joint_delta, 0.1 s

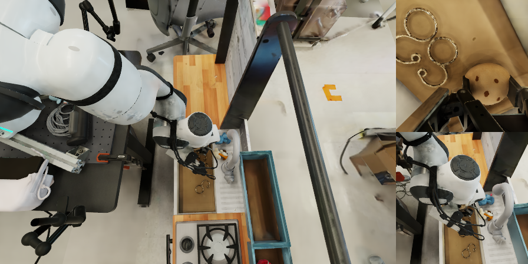R joints -10 70 7 -97 -11 161 -60, 546 -4 39, -11 7 -99, -89 44 13, 48. Camera 592 -215 849, -3 33 -94, 100 8 0

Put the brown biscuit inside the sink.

R494507507507498513487516
